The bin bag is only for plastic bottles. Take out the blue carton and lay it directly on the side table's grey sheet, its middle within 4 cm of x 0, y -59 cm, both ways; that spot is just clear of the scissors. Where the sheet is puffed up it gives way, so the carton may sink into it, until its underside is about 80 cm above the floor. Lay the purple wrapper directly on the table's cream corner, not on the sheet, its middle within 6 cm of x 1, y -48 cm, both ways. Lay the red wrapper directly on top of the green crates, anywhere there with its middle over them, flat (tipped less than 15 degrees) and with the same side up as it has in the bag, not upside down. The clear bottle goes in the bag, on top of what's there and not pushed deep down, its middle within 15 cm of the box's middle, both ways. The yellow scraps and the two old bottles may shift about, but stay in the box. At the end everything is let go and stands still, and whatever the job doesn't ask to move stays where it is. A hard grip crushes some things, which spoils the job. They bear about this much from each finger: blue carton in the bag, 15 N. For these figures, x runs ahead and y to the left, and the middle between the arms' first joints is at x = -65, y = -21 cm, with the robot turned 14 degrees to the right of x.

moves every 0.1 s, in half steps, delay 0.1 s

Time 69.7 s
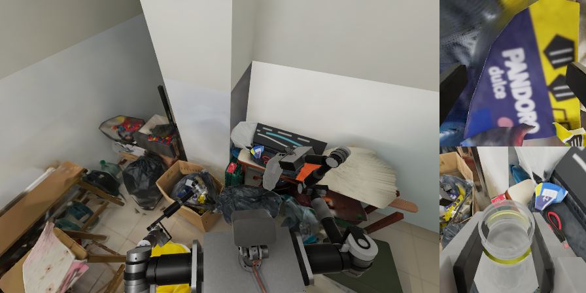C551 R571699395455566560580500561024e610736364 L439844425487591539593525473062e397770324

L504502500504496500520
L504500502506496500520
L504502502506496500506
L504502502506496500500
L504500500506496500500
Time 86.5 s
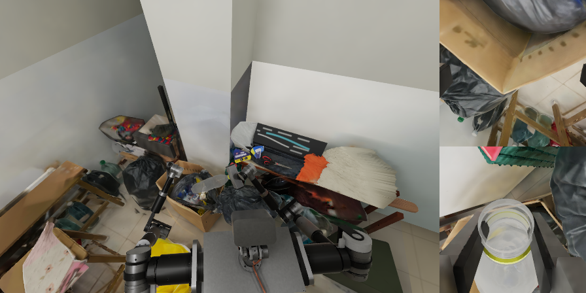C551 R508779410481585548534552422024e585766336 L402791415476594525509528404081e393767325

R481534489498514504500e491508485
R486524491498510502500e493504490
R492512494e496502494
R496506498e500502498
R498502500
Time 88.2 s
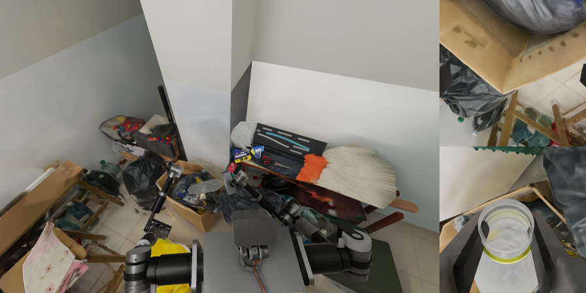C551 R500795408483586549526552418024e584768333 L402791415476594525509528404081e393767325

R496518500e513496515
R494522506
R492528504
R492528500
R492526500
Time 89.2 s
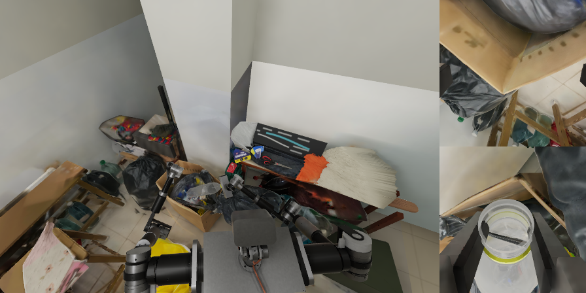C551 R495808409483586549526551418024e586767334 L402791415476594525509528404081e393767325

R500502500500500500523
R500502500500500500507
hold
hold
hold
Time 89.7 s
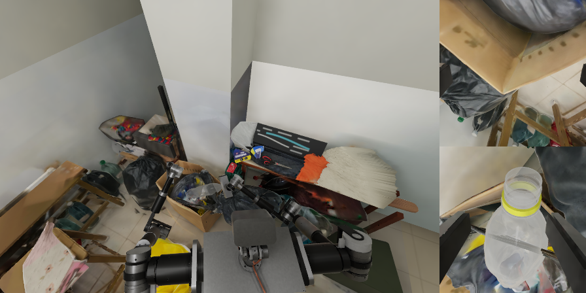C551 R495808409483586549525552418046e586767335 L402791415476594525509528404081e393767325

R500488498
R502476494
R502472494e509488520
R502472496e511486523
R504470498
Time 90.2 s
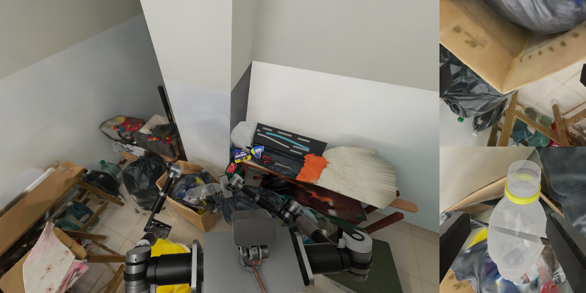C551 R495804407483586548525551418046e586766336 L402791415476594525509528404081e393767325

R502472494
R500472494
R500472494
R500482498
R500494500e505494510
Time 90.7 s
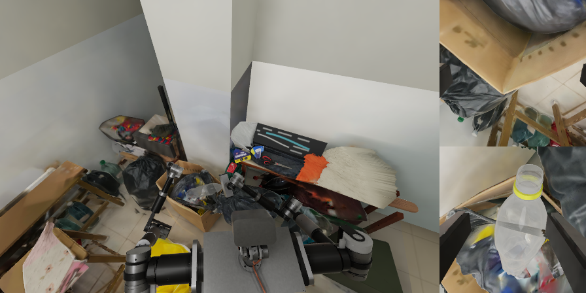C551 R496798406483586549526552418046e586765338 L402791415476594525509528404081e393767325

Re505494510
hold
hold
hold
R511478489e508500504
R538428464e521498511
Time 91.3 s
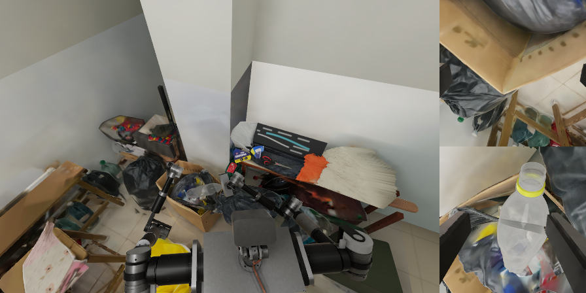C551 R496796404483586548526551418046e588764340 L402791415476594525509528404081e393767325

R563394445e533498516
R556412455e529498514
R527462481e514498507
R506492498
hold
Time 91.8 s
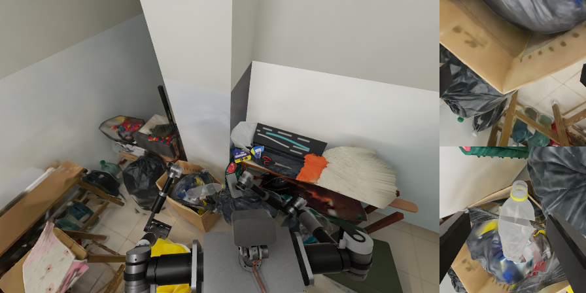C551 R506779396483586549526552418046e592763342 L402791415476594525509528404081e393767325

hold
hold
hold
hold
hold
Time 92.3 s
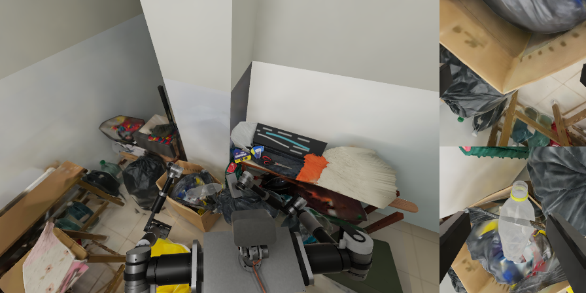C551 R506779396483586549526552418046e592763342 L402791415476594525509528404081e393767325

hold
hold
hold
hold
hold
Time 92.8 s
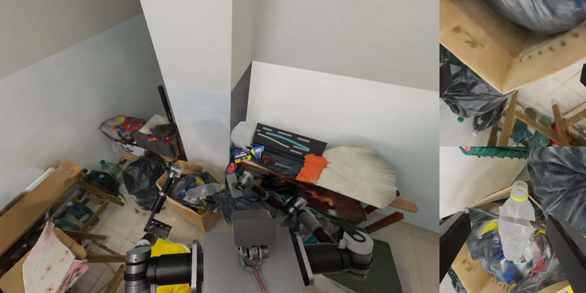C551 R506779396483586549526552418046e592763342 L402791415476594525509528404081e393767325

hold
hold
hold
hold
hold
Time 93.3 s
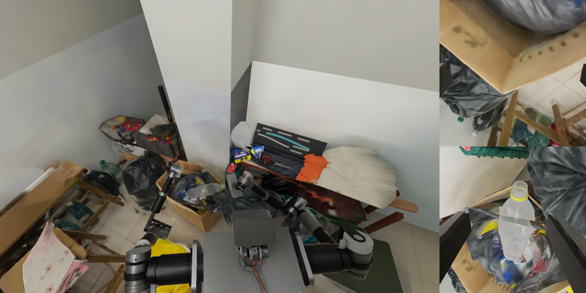C551 R506779396483586549526552418046e592763342 L402791415476594525509528404081e393767325

done
